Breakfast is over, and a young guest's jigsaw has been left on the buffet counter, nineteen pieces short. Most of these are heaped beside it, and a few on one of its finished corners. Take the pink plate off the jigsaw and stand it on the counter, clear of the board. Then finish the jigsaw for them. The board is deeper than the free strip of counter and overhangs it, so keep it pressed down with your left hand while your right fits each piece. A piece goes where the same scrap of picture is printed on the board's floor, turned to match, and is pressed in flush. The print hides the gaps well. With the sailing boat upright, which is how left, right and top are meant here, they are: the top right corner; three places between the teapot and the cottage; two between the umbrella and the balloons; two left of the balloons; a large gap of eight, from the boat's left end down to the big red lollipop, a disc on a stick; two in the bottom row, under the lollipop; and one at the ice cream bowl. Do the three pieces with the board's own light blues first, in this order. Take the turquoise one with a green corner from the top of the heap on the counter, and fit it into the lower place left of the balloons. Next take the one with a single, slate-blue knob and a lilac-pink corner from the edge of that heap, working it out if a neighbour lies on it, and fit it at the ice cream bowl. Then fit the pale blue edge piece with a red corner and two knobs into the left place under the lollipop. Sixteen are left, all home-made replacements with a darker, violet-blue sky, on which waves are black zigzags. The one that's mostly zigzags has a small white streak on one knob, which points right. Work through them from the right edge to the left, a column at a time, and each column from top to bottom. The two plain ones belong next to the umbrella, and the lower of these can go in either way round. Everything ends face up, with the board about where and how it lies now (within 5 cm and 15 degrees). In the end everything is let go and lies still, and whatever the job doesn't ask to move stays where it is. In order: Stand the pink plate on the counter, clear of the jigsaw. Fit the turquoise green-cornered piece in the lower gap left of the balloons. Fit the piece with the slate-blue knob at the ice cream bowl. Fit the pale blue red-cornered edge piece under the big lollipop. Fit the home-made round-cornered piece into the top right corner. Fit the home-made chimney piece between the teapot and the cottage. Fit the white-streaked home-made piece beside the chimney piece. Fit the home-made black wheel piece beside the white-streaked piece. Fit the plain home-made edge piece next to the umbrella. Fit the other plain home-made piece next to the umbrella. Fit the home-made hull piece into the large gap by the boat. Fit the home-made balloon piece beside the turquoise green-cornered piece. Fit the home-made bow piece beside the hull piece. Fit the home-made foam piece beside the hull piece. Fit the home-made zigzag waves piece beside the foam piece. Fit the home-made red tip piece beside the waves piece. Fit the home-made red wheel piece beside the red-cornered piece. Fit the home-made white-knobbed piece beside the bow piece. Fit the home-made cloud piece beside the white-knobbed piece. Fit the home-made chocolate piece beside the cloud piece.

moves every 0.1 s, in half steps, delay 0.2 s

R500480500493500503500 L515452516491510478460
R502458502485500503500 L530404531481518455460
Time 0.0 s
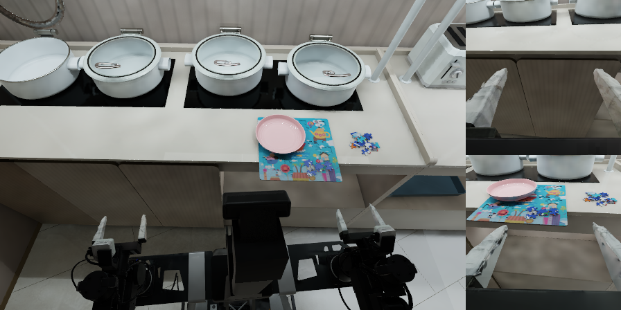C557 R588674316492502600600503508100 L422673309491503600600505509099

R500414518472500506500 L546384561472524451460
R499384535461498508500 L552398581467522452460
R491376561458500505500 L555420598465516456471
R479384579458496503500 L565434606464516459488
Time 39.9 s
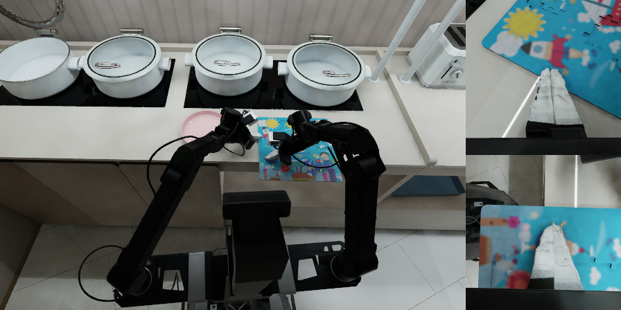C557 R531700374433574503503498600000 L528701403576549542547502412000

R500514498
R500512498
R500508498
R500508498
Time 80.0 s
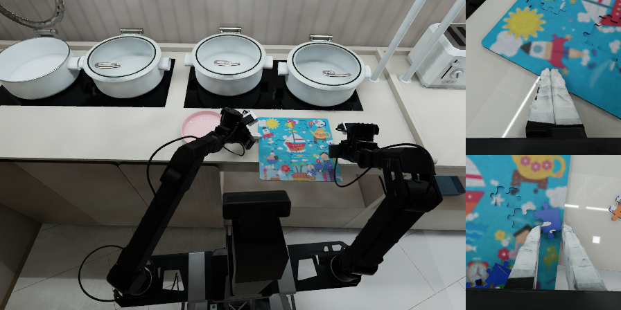C557 R596695384499574567600501501026 L528701403576549541547501412000

R490516498498522500500
R484522497498504500490
R488518497
R493518494498500502504
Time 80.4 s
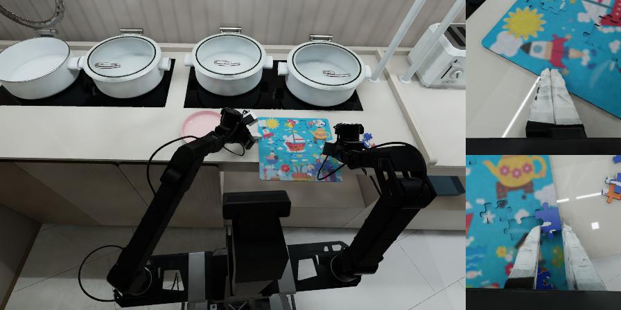C557 R595697385515574566597500477026 L528701403576549541547501412000

R497512495
R497506495500500500490
R498504498
R498502498500500500504
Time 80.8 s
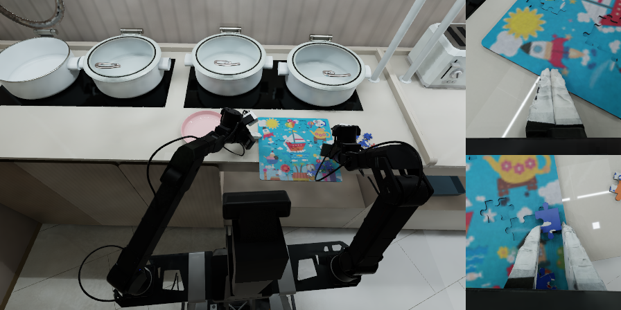C557 R594699385515574566597500477026 L528701403576549541547501412000

hold
R498502498498500500490
hold
R498502500500500500504
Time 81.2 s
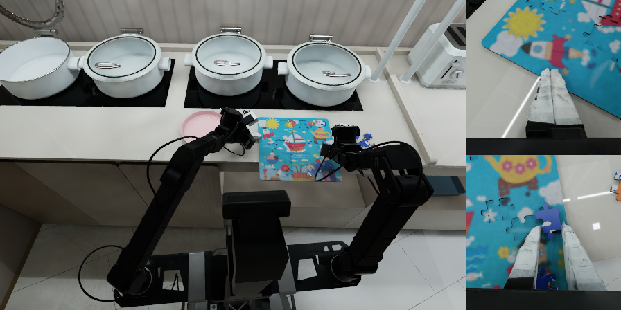C557 R594699385515574566597500478026 L528701403576549541547501412000

R500500500
R500500500500500500490
hold
R498506500500498500504 L498506502
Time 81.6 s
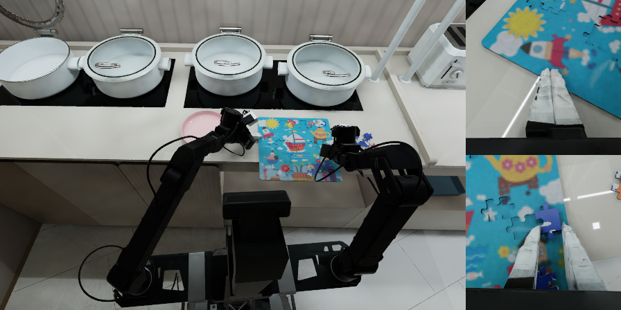C557 R594699385515574566597500477026 L528701403576549541547501412000

R495510497 L500512500
R495514497500498500490 L498512500
R497512497 L500510500
R500506498498500500514 L500510500
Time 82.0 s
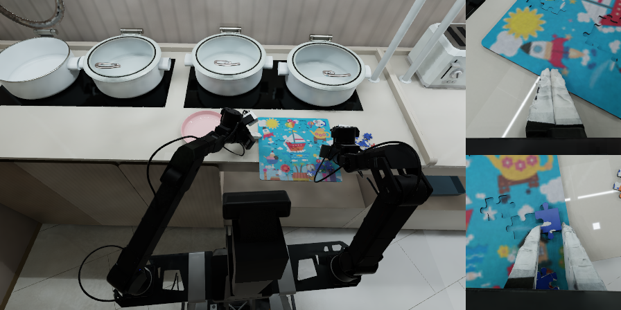C557 R594700384515574566598500478026 L528701403576549541547501412000

R500502500498500500507 L498510500
L498510500
L498510500
L498510500
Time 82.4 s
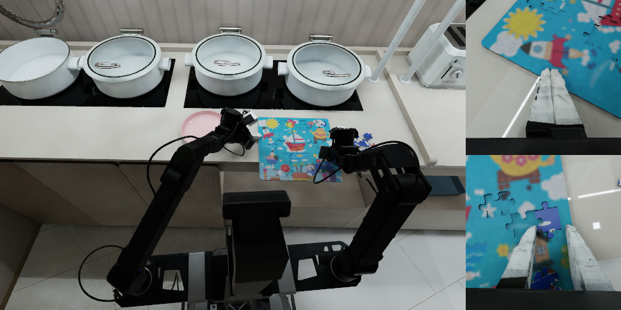C557 R594701384515574566598500478034 L528701403576549542547502412000

L498510500
L498510500
R500496500502500500500 L498508500
R500490500 L498506500
R500482500506500501500 L498502500
R500482500506500501500
R500484502
R500490502
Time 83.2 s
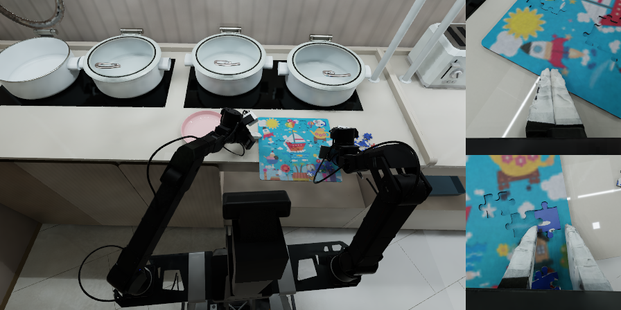C557 R594700384515574566598500478033 L528701403576549541547502412000

R502492502
R502492500
R500492500
R500494500
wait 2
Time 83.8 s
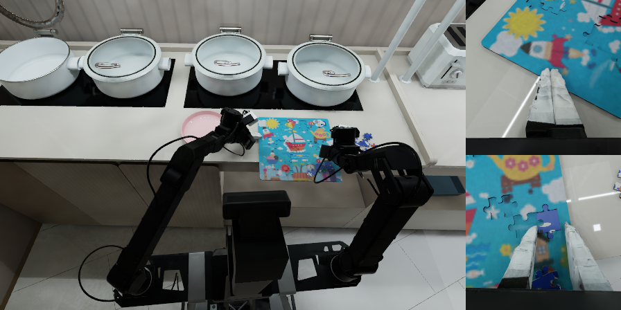C557 R593699384514573567598501478033 L528701403576549541547501412000

hold
hold
R499504506498500500467 L498506502
R499508512496500499467 L498510500
R501508513494500499482 L498510500
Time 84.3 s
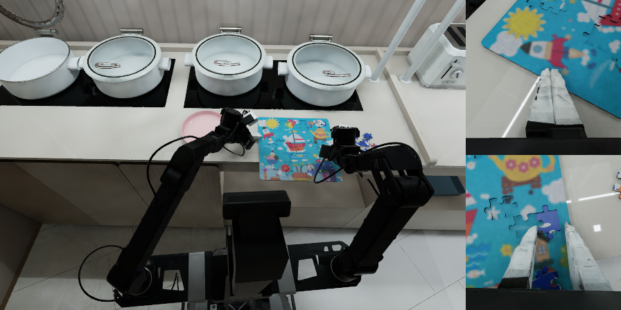C557 R593699384514573567598501478026 L528701403576549541547501412000

R500512508 L498510500
R501514504 L498510500
R502514502 L498506500
R500514502 L498500500
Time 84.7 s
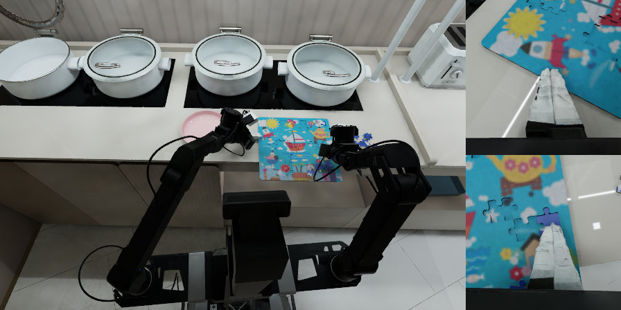C557 R593700386514574566598501478000 L528701403576549541547502412000

R500512500 L498502500
R500510498
R500506498
R500506498
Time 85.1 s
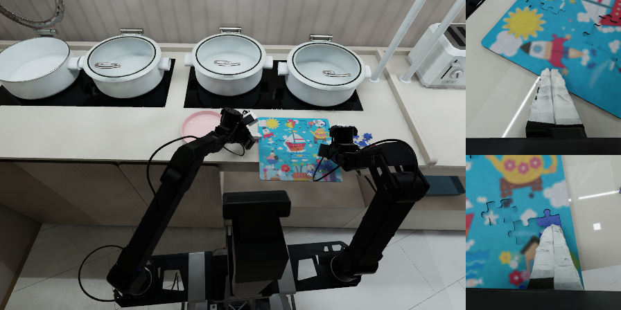C557 R593701386514574566598501478000 L528701403576549541547501412000

R502504500
R502504500
hold
hold
hold
hold
R500504500
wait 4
